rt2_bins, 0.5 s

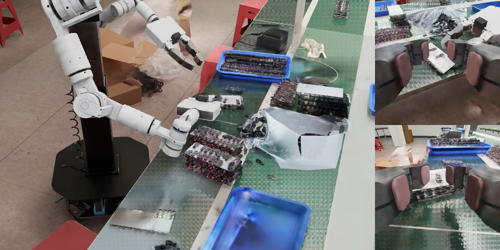R 544 -274 62, 41 87 -28, 90 -43 -2, 40. L 491 -157 171, 58 -67 -46, -77 -64 -4, 47. Base. Camera 202 -2036 1131, 11 82 -56, 99 -13 0

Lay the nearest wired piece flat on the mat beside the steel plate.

0 130 132 125 133 126 125 154 128 128 128 128 128 128 140 128 128 128
